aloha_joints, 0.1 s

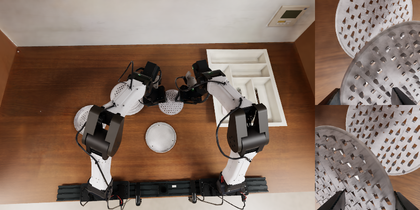R joints 12 116 84 -51 -28 13, 380 -88 82, 0 48 -87, 1 -87 -48, 41. L joints -26 120 91 -48 24 -29, 377 -2 81, 0 -46 -89, 3 -89 46, 42. Camera 35 45 931, 36 -3 -93, -3 -100 2
[-0.456, 2.095, 1.587, -0.832, 0.412, -0.510, 0.45, 0.207, 2.024, 1.464, -0.886, -0.487, 0.218, 0.44]

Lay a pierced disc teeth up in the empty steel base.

[-0.466, 1.953, 1.378, -0.754, 0.422, -0.522, 0.45, 0.269, 1.917, 1.280, -0.799, -0.514, 0.294, 0.44]
